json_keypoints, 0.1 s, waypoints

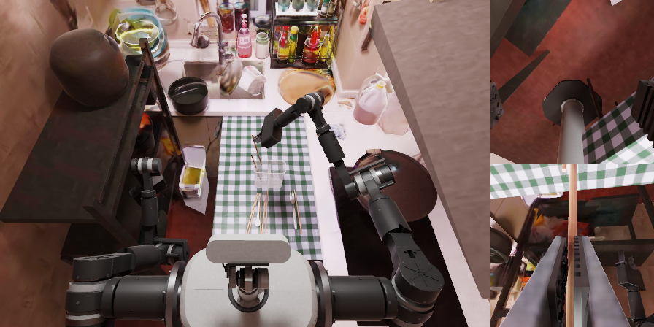R 636 -39 390, 13 54 -83, -99 15 -6, 5. L 479 424 147, 1 0 -100, 65 -76 1, 80. Camera -132 1 1359, 56 1 -83, 0 -100 -1
{"right": {"points": [620.3, -103.6, 489.6, 648.1, -40.9, 390.4, 623.9, -37.3, 388.9]}, "left": {"points": [478.4, 424.0, 266.7, 512.0, 386.0, 147.0, 446.6, 461.6, 146.4]}}

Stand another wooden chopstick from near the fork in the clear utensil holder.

{"right": {"points": [629.3, -107.1, 488.6, 654.4, -40.5, 391.5, 634.8, -36.8, 391.0]}}
